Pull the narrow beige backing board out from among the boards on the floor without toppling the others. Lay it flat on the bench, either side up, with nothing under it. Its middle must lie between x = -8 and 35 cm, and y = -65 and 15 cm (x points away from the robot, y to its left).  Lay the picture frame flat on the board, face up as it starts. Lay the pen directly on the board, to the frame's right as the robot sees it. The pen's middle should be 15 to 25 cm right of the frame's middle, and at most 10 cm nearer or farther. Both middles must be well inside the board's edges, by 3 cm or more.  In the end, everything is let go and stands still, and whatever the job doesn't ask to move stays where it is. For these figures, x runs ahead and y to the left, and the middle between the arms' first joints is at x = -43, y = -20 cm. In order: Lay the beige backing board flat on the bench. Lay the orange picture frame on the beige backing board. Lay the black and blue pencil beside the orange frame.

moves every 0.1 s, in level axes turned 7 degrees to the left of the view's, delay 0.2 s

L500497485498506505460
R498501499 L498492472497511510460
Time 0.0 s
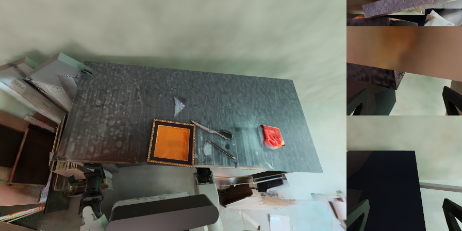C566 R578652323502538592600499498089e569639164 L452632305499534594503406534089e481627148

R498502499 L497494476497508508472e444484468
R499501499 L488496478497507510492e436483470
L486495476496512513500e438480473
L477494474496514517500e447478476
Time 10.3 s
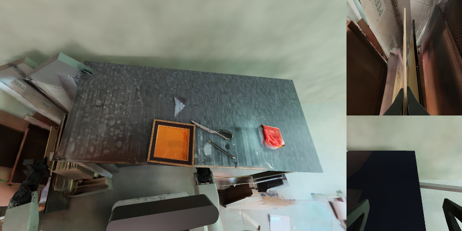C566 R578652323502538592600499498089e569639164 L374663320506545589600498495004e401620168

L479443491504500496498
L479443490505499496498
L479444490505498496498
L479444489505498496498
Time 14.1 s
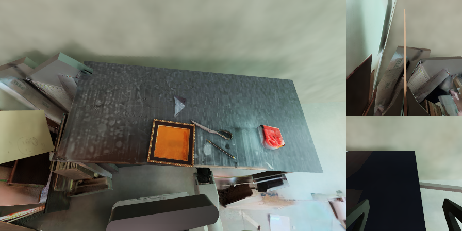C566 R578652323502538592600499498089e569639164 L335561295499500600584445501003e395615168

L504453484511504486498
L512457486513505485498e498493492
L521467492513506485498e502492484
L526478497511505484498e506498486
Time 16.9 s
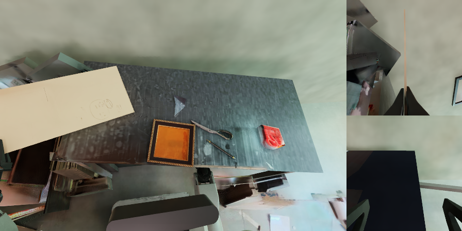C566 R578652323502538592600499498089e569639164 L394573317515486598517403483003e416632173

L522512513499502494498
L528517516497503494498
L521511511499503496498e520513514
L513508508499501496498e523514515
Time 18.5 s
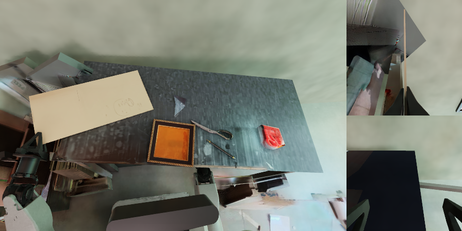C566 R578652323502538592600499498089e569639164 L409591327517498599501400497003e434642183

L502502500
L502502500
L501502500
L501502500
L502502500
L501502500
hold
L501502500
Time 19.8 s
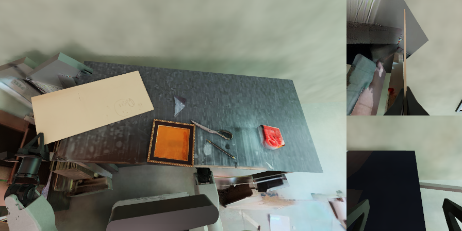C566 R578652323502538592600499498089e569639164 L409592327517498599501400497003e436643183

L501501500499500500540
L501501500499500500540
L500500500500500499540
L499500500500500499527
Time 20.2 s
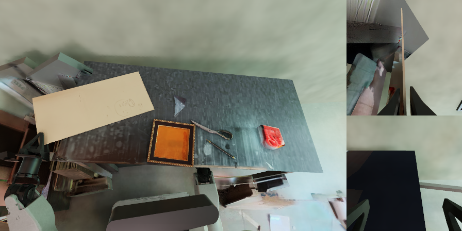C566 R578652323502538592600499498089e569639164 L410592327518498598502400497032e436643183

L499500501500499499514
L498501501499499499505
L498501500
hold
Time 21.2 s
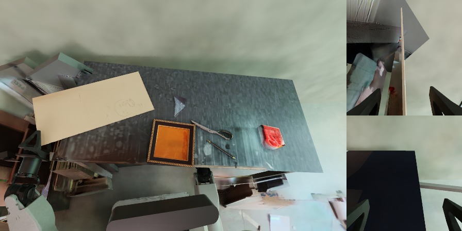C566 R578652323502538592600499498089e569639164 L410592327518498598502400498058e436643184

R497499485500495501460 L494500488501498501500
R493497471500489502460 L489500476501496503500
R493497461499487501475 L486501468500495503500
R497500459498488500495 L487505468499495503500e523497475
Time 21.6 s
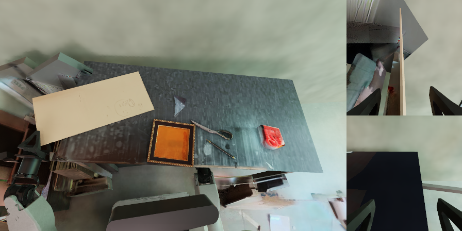C566 R575650319494536593600502506054e572636160 L408590323516497599504400496058e438642181

R494497461499487501500 L488503468500495503500e525497478
R493495463499487502500 L488501469501495503500
R495496462498488501500 L489501469501496503500
R494494462498488501500 L487504468500495503500
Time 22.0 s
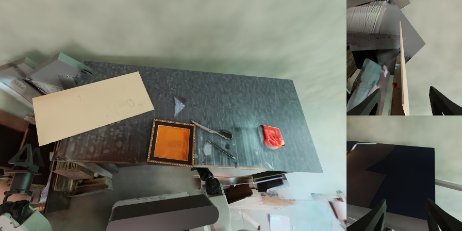C566 R573649304477538590597504523048e583627147 L403591311509497600508400497058e445640172

R494493462499488501500 L487503468500495503500
R495491463498487502500 L493503480500497502500
R495488463498487502500e511472477 L497502492
R495486466498487501500e503475479
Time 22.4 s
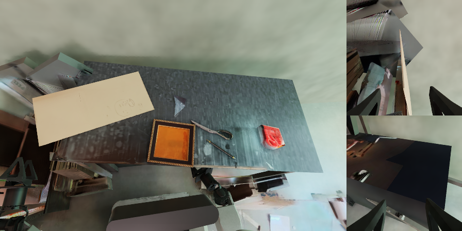C566 R570646290461538584591508540048e591616136 L398592300503498600512401497058e450638164

R495482469498489501500 Le494497495
R496479470498489502500 Le494497495
R495477470498488502500e461497488
R498474477498490501500e459505494
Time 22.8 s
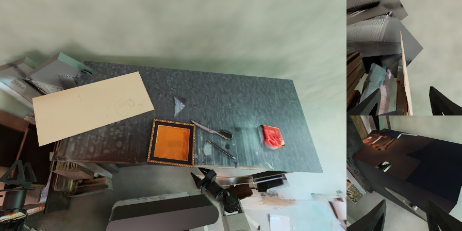C566 R568638277444539573581510557048e591608129 L398591300503497600513401497058e450637162

R496469480497490502500e474505499
R497465483498489502500
R500479491500494500500
R498480491499493499500e493509506
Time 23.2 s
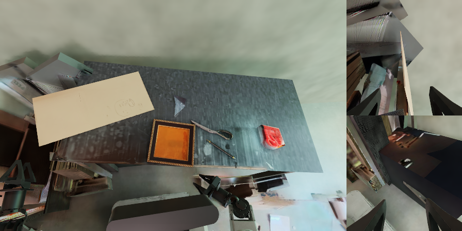C566 R567627267433540562572514568048e583608127 L398591300503497600513401497058e449637161

R497472488498490500500e494514510
R498463490499490501500
R498476496500494500500
R498478493499492499500e504515514
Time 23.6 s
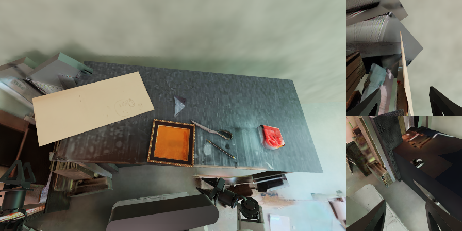C566 R566617263426541552563516576048e584610129 L398591300503497600513401497058e449637161

R497471490497490499500e507521520
R498462493499490499500
R497475496501493499500
R497478497500491498500
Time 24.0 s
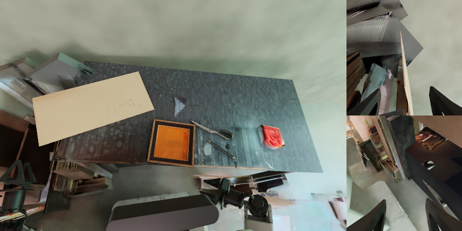C566 R565606259420543541553519583048e590614134 L398591300503497600513401497058e449637161

R496471496498489498500e547508528
R497465497499487496500
R494465506501487494500
R492466511501487493500e584494560
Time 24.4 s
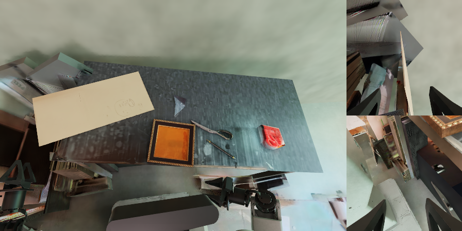C566 R565597257417546531544521588048e602617141 L398591300503497600513401497058e449637161

R492466514501487493500e588485566
R488467521501487491500e600471580
R485467528502487488500e620440591
R482465536503486486500e630414607
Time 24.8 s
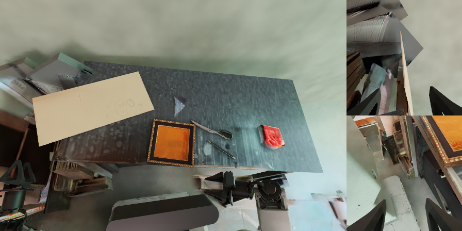C566 R562587259416550520533518593048e626616158 L398591300503497600513401497058e449637161

R483470531502488487500e616413593
R478472538501487484500e619393614
R471472545501487481500e620371635
R465471552501486478500e617343653
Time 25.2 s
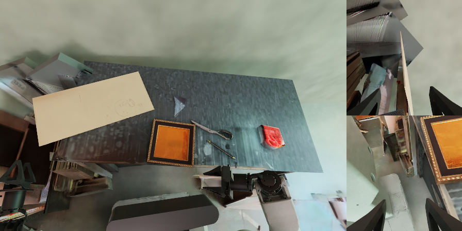C566 R561582263417553517528514595048e641609169 L398591300503497600513401497058e449637161

R468475547501488479500e602349640
R462474553500488474500e596312658
R458474557500489470500e583281669
R461477553500491472500e571294655
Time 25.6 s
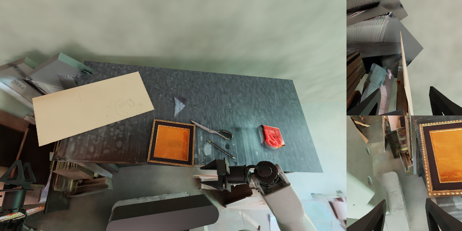C566 R557578269419557512522511597048e657596184 L398591300503497600513401497058e449637161

R460478554500492470500e557281656
R457477554499494466500e541265660
R456475553500496464500e525253658
R456475552500497462500e509247653
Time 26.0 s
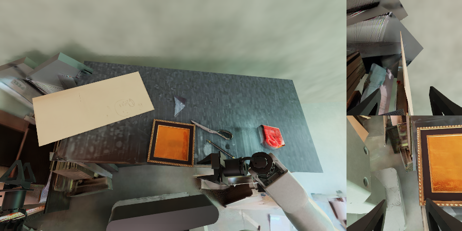C566 R554576273423563509519510598048e667582197 L398591300503497600513401497058e449637161

R458477550500499462500e497249642
R459478547500500461500e484247633
R461478545500502461500e472249622
R463479542501503461500e461250611
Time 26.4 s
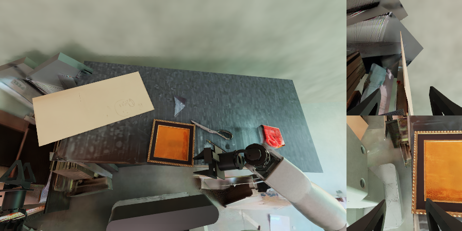C566 R551573277427569506516508598048e673564210 L398591300503497600513401497058e449637161

R465480540501504461500e449252599
R467480538502506461500e439255588
R469481536502507461500e428258576
R473483533502507464500e425270562
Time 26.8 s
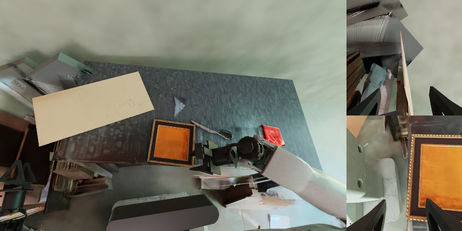C566 R547570280434575504514507599048e674545222 L398591300503497600513401497058e449637161

R476485531503508467500e426290552
R480488528503508470500e429311543
R484489526503508472500e432332534
R487491524503508475500e437353526
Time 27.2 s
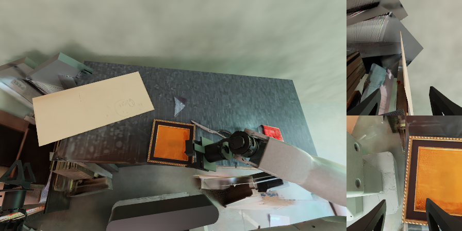C566 R543568282442581503514506599048e671525231 L398591300503497600513401497058e449637161

R490493521503508479500e443374520
R492494518503507482500e449395514
R495495515503506485500e457416509
R497496512503504489500e466436505
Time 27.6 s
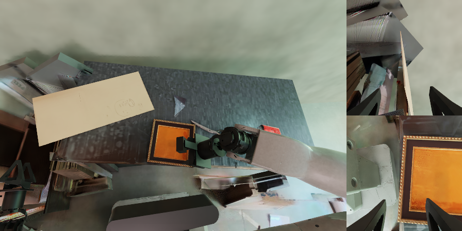C566 R541567285451587505518504598048e664504236 L398591300503497600513401497058e449637161

R498497509503503492500e476457502
R499498506502502495500e486477501
R500499502
hold
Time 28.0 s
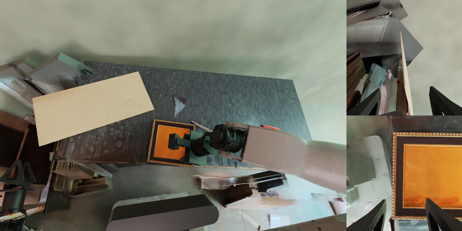C566 R540566288461592509521500598048e656489238 L398591300503497600513401497058e449637161

hold
R493512499500500499500
R486525497500501498500
R486529494498500497500e465463521
R487531489497499496500e460461520
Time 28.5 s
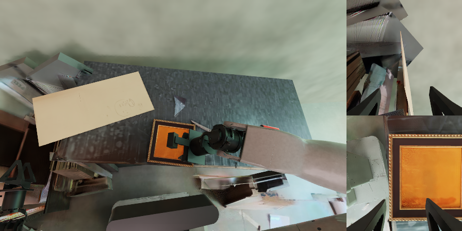C566 R538569290461591512524497597048e652484241 L398591300503497600513401497058e449637161

R489526494499500495500e461466521
R489524495500500496500e465476524
R493520493498500497500
R496517494
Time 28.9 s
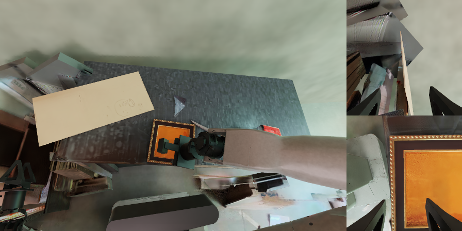C566 R533579288465593511524498597048e641475248 L398591300503497600513401497058e449637161

R498514498
R499513498
R499511497e492497508
R499510497e492497507
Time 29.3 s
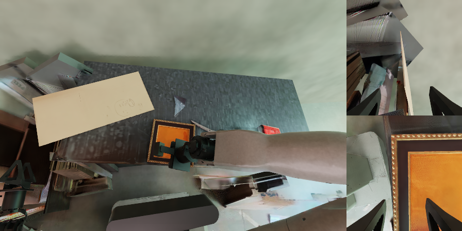C566 R532584287466594509525499597048e636472254 L398591300503497600513401497058e449637161

R500509498
R500509498
R500508498
R500507498
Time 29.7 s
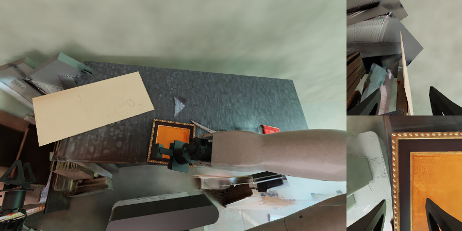C566 R531587287466594509525499597048e634472256 L398591300503497600513401497058e449637161

R501504498
R501503498
R500501498
hold
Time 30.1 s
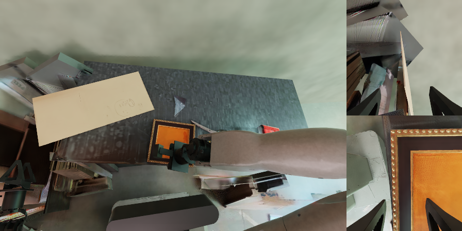C566 R531588287466594509524499597048e634473257 L398591300503497600513401497058e449637161

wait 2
R500501499500500500460
R500501499500500500460
R500501499500500500466
R500501500500500499479
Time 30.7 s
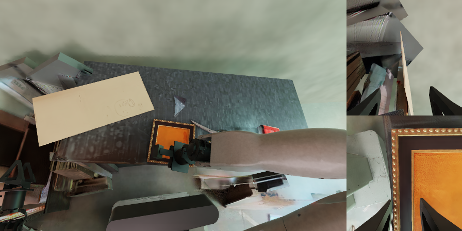C566 R531589286466594509524499597028e634473257 L398591300503497600513401497058e449637161

R500500501500500500479
R500501500500500500479
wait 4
R495479504500499500490
R490457507
R479461514501497500490
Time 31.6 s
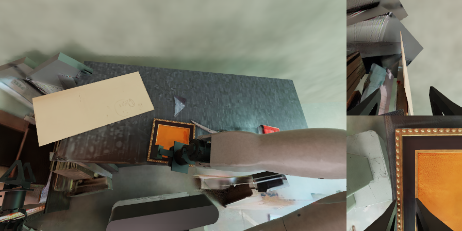C566 R531588286466594508524501597022e632471257 L398591300503497600513401497058e449637161

R470474527505495500490
R469488526502495499490
R470498520500494499490
R469500521501494500490
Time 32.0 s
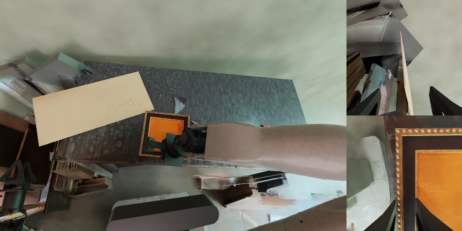C566 R521576291467594506519500598022e626467257 L398591300503497600513401497058e449637161

R467500524501494500490
R479500515500496500490e475496515
R478500515501496500490
R473499518501494500490
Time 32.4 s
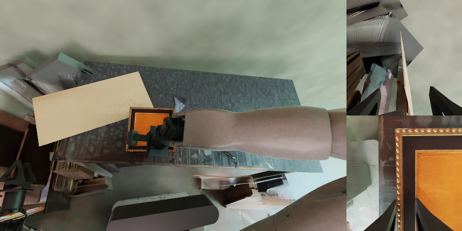C566 R510577299466594503511501599022e614465267 L398591300503497600513401497058e449637161

R466497524502493500490
R477499517501496500490
R479501514500496500490
R473499517500495501490
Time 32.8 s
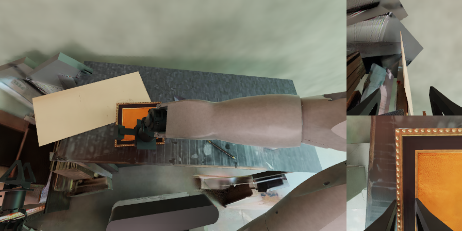C566 R500577305467594501504500600022e604465274 L398591300503497600513401497058e449637161

R465496525502494501490
R475498516502496501490
R477500513501496500490
R474499517500495500490
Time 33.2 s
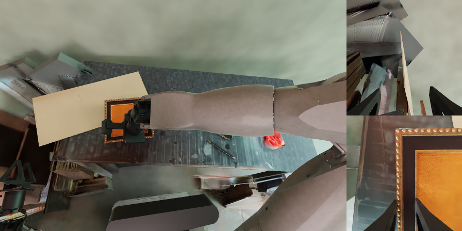C566 R490578311466594499497500600022e595467280 L398591300503497600513401497058e449637161

R466496525502494501490
R475497516502496501490
R477499513500496500490
R473498516500494500490
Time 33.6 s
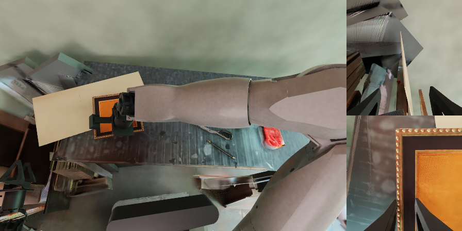C566 R481578317466594497491500600022e585470285 L398591300503497600513401497058e449637161

R465496526502494501490
R474497516502496501490
R476498512501496501490e471499501
R473498516500495500490e467501502
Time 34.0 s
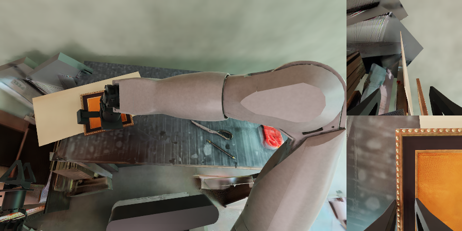C566 R472578323467594494484501599022e577472289 L398591300503497600513401497058e449637161

R465495524502494500490
R474496517502496501490
R478503510501496501490
R482508511500497500490
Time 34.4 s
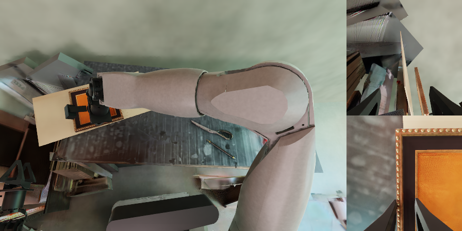C566 R462578329468594493478500598022e565474291 L398591300503497600513401497058e449637161

R481509515501497501490
R487505509
R492506503e489502500
R495507504e491501499
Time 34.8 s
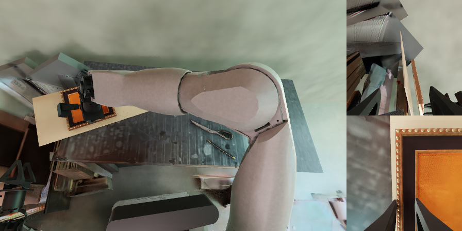C566 R456582332468594491474501596022e559478294 L398591300503497600513401497058e449637161

R495504506
R496503505
R496503504
R497504505
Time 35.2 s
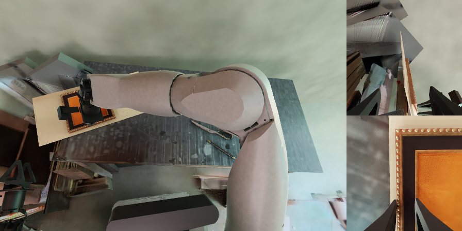C566 R455587332468594489473502596022e555481295 L398591300503497600513401497058e449637161

R497501504
R498502503
R499504503
R499502502
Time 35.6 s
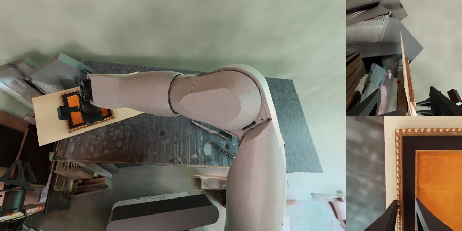C566 R454587333468594490473501596022e555481296 L398591300503497600513401497058e449637161

hold
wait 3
R499500501501500500519
R499500501501500500519
R500500501500500500517
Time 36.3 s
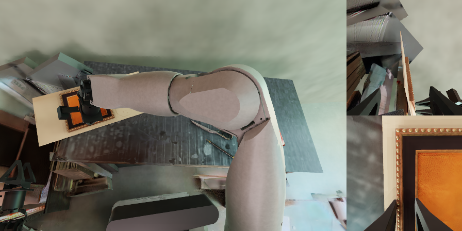C566 R453588334467594491473500596022e555482296 L398591300503497600513401497058e449637161

hold
hold
hold
hold
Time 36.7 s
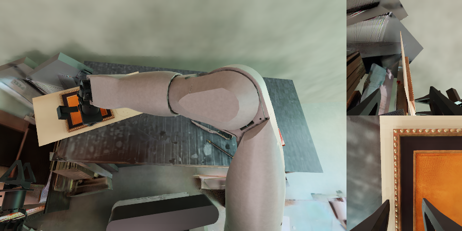C566 R453588334467594491473499596039e555482296 L398591300503497600513401497058e449637161

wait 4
R504477498
R507455496
R524451494502504499500
R537455493503508499500
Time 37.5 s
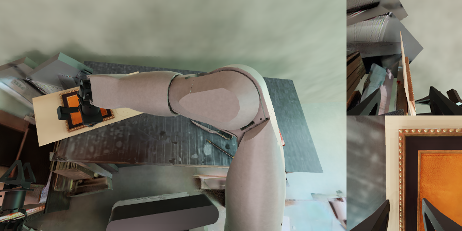C566 R455584332468594488472503596039e558479294 L398591300503497600513401497058e449637161

R544476489501508499500
R542492490500508499500e539486487
R540501490499508498500
R525500492499505499500
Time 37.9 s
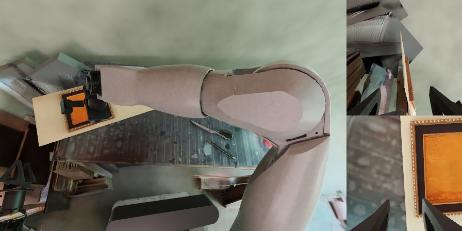C566 R466570329467594495480499598039e568469286 L398591300503497600513401497058e449637161

R524498492500505499500
R529496491501506499500
R537496487500507498500
R525496494500505499500
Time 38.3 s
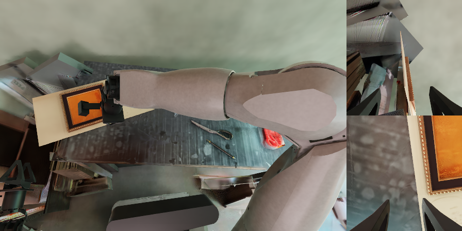C566 R479572324469595495489501599039e579467283 L398591300503497600513401497058e449637161

R524497494500505499500
R530498491500506499500
R537498485499507498500
R525496494500505499500
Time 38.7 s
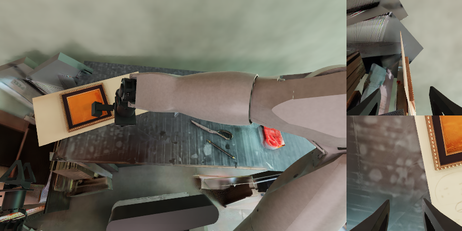C566 R490572321470595497496502600039e588464279 L398591300503497600513401497058e449637161

R523496494501505499500e523498488
R529498491501506499500
R537499485499507499500
R525496493500505499500
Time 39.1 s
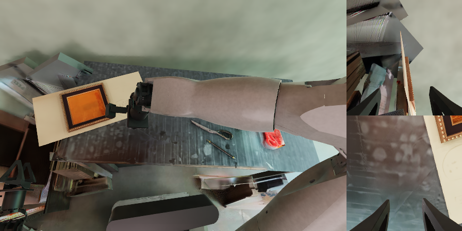C566 R501572318472596500504501600039e597462274 L398591300503497600513401497058e449637161

R523496494501505499500
R528498490501506499500
R535497485499507499500e521491472
R525496493500505499500e512491478
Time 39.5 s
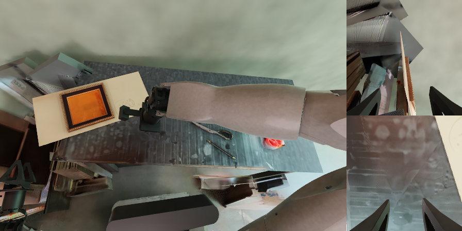C566 R510572316472596502511501599039e604461269 L398591300503497600513401497058e449637161

R522495494501504499500
R526496489501505499500
R535499486500507499500
R524496493500505499500e511493477
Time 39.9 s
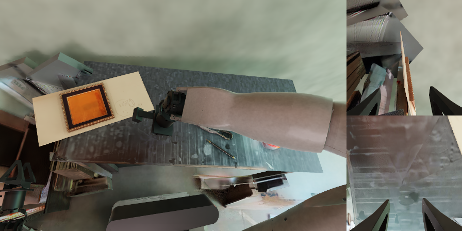C566 R523571312474597503519502598039e611459259 L398591300503497600513401497058e449637161

R521495492500504499500e507492477
R528498489501505498500
R534497487501506499500
R523497492500505500500
